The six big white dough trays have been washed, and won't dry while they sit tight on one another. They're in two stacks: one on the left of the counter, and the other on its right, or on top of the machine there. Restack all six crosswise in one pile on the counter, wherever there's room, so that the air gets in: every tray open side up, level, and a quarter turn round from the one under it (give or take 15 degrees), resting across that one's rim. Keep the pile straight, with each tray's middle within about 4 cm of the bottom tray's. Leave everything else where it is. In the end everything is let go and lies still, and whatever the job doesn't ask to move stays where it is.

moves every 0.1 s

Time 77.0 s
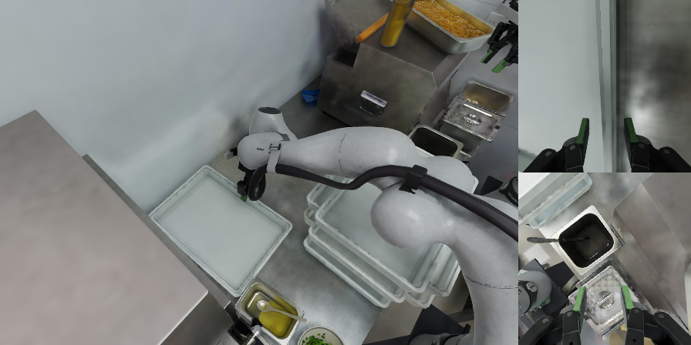C554 R669626437475597494477500597045e785615404 L484723379479593471558536573045e570612315

L486520504
L489513506
L491510506
L492508506
L493509505
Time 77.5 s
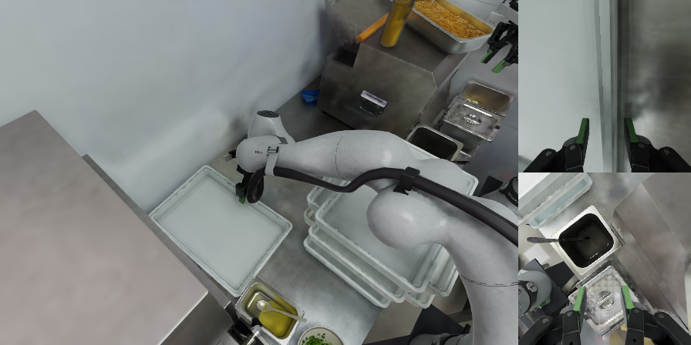C554 R669626437475597494477500597045e785615404 L483726379478593471558537573045e569615316

L493509505
L493509505501499500460
L494508504501499500460
L496505504501499500460
L499502503501499500469
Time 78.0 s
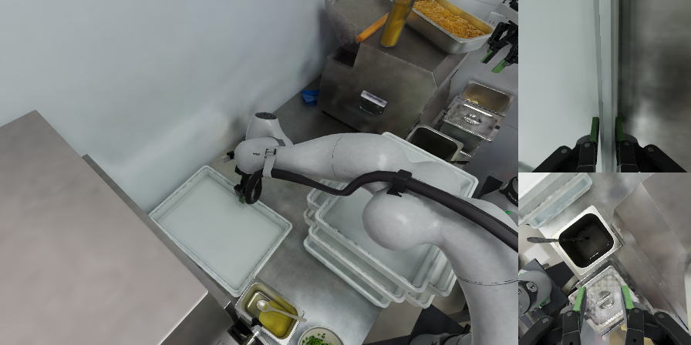C554 R669626437475597494477500597045e785615404 L481728380478593471557537573019e568618316

L501500503501500499479
L501499501500500499483
L502499501500500499483
L502499500500500500483
L500498501
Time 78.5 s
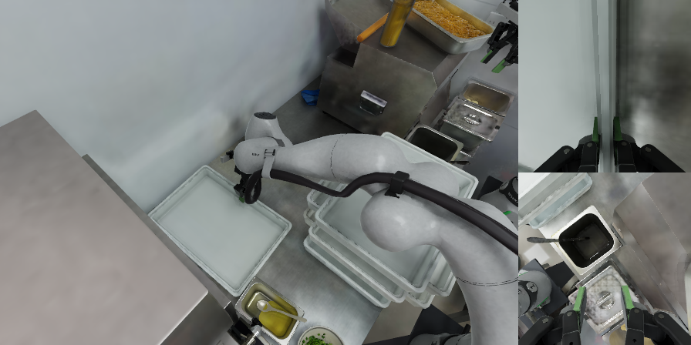C554 R669626437475597494477500597045e785615404 L480728381478593472557536574017e567618316

L498496502
L497493503
L497489503
L497481502
L498473501
L498462499
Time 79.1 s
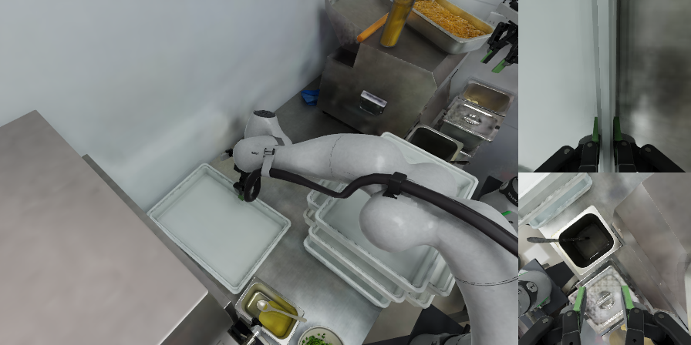C554 R669626437475597494477500597045e785615404 L479726383478594473557535574017e567619316

L499453497
L501445495
L503439493
L504449492
L505462491498502498490
